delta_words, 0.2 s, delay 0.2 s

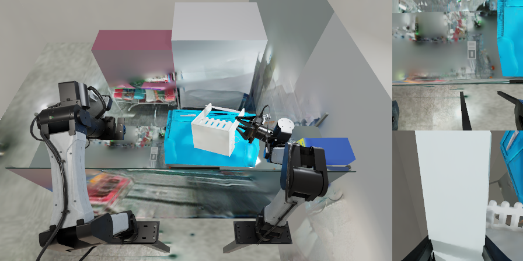R 168 717 496, -85 2 52, -14 95 -27, 38. L -290 583 373, 0 88 47, 100 1 -2, 98. Camera 886, 0 84 54, 100 0 0

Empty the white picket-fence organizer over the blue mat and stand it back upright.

R left 69 down 9 away 17 tipnear 7 ccw 11 tipleft 2 close 38 L right 0
